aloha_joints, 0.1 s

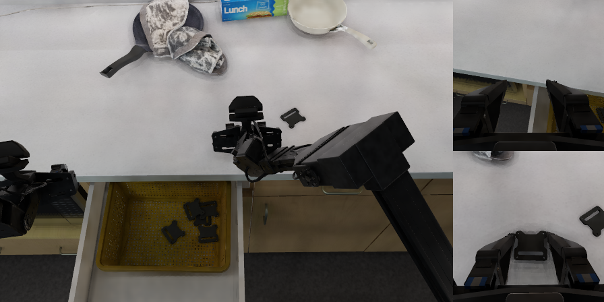R joints 39 58 -1 67 -33 -41, 522 -20 27, 80 -1 -60, 2 -100 4, 49. L joints 19 25 57 11 -46 -3, 369 388 113, 78 12 -62, 16 -99 0, 59. Camera -15 15 845, 50 1 -87, -1 -100 -2
[0.336, 0.437, 1.003, 0.187, -0.810, -0.045, 0.87, 0.688, 1.014, -0.013, 1.165, -0.568, -0.720, 0.73]

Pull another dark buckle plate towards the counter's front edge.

[0.336, 0.437, 1.003, 0.187, -0.810, -0.045, 0.88, 0.733, 1.012, 0.036, 0.970, -0.562, -0.568, 0.48]
